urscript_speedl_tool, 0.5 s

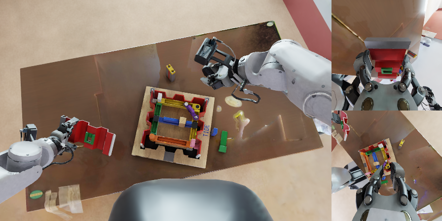R 122 696 311, -60 77 22, 47 12 88, 19. L -333 863 173, 17 84 52, 28 -54 79, 86. Camera 1005, 0 96 28, 100 0 0

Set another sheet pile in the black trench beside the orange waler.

speedl(in_tool([0.001, -0.001, -0.001, 0.00, 0.01, 0.00]), a=5) # right
rq_move(212) # right
speedl(in_tool([-0.094, 0.079, 0.021, -0.26, -0.02, 0.09]), a=5) # left
rq_move(159) # left
